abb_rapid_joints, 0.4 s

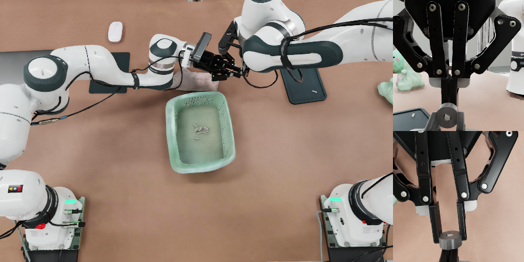R joints 22 16 18 -116 -8 129 -18, 457 -165 162, -2 -4 -100, 88 -47 0, 5. L joints 2 93 -70 -74 -22 135 117, 469 -142 144, -40 -91 0, -91 40 0, 21. Camera -94 18 1035, 35 0 -94, -1 -100 -1
T_ROB_R: MoveAbsJ [21.6,16.2,17.8,-115.8,-7.7,129.2,-17.6], vmax, fine, tool0;
T_ROB_R: g_MoveTo 4.7;
T_ROB_L: MoveAbsJ [1.6,93.0,-70.3,-74.2,-22.2,134.7,117.1], vmax, fine, tool0;
T_ROB_L: g_MoveTo 21.5;

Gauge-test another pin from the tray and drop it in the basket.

T_ROB_R: MoveAbsJ [20.9,16.8,18.5,-114.9,-7.8,129.9,-22.2], vmax, fine, tool0;
T_ROB_R: g_MoveTo 0.0;
T_ROB_L: MoveAbsJ [1.2,92.8,-70.5,-74.2,-22.1,134.8,117.0], vmax, fine, tool0;
T_ROB_L: g_MoveTo 0.0;
